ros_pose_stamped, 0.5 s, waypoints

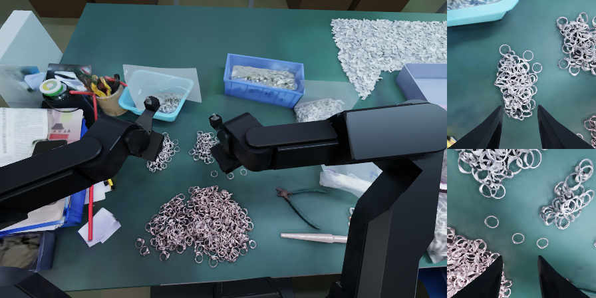R 484 -25 70, 2 -1 -100, 43 -90 2, 38. L 542 181 88, 34 -15 -93, -42 -91 -1, 37. Base. Camera 264 47 583, 46 -9 -88, -9 -99 6
right_pose: {position: {x: 0.4841, y: -0.0252, z: 0.0696}, orientation: {x: 0.975, y: 0.222, z: 0.010, w: 0.006}}
right_gripper: {position: 0.0379}
left_pose: {position: {x: 0.5422, y: 0.1813, z: 0.0878}, orientation: {x: 0.959, y: -0.210, z: 0.188, w: 0.038}}
left_gripper: {position: 0.0372}
base: {forward: 0.0000, left: 0.0000, turn_left: 0.000}

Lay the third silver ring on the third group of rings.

right_pose: {position: {x: 0.4837, y: 0.0032, z: 0.0542}, orientation: {x: 0.975, y: 0.223, z: 0.003, w: 0.006}}
left_pose: {position: {x: 0.5291, y: 0.2279, z: 0.0974}, orientation: {x: 0.945, y: -0.209, z: 0.244, w: 0.056}}
left_gripper: {position: 0.0383}
base: {forward: 0.0000, left: 0.0000, turn_left: 0.003}
